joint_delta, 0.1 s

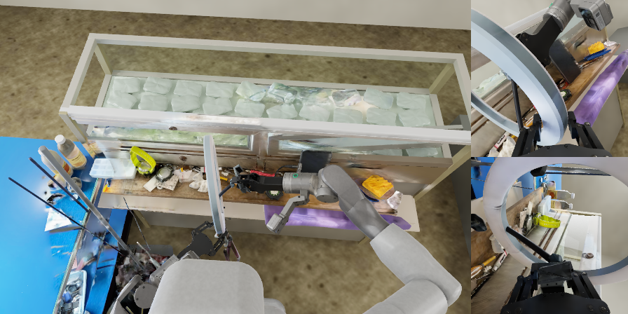R joints 56 52 -67 -96 -28 -42 12, 428 -12 189, 13 93 -35, -1 35 94, 34. L joints 42 33 14 -135 7 -5 -9, 303 35 148, 73 -68 -5, -66 -68 -33, 36. Camera 16 -32 1115, 47 3 -88, 6 -100 0

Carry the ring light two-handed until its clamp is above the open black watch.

R495514522537489439472466 L458445581505565540524464
